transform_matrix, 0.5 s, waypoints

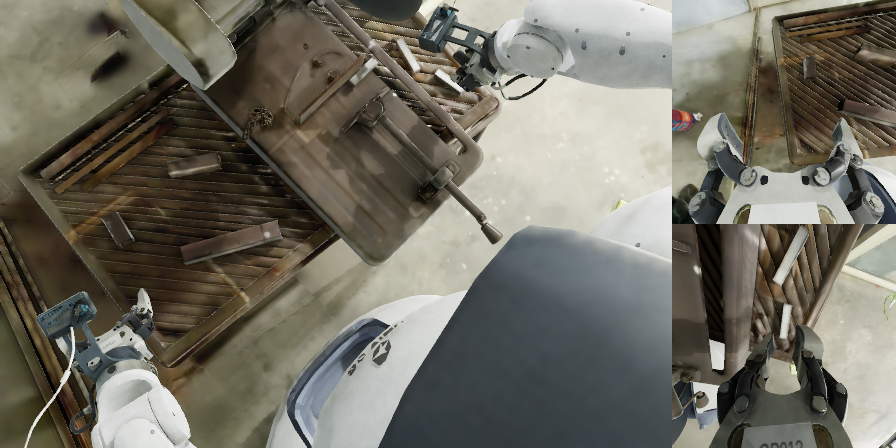R 367 -464 62, 38 9 -92, 28 -96 3, 25. L 450 237 125, 80 -13 -59, -18 -98 -3, 126. Camera 145 43 1112, 16 -15 -98, -69 -73 0
right matrix: 0.880 0.281 0.383 0.367 0.268 -0.959 0.088 -0.464 0.393 0.025 -0.919 0.062; gripper: 0.025
left matrix: 0.577 -0.182 0.796 0.450 -0.130 -0.983 -0.130 0.237 0.806 -0.028 -0.591 0.125; gripper: 0.126

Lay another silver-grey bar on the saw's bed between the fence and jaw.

right matrix: 0.935 0.118 0.336 0.353 0.110 -0.993 0.043 -0.467 0.338 -0.003 -0.941 0.056; gripper: 0.026
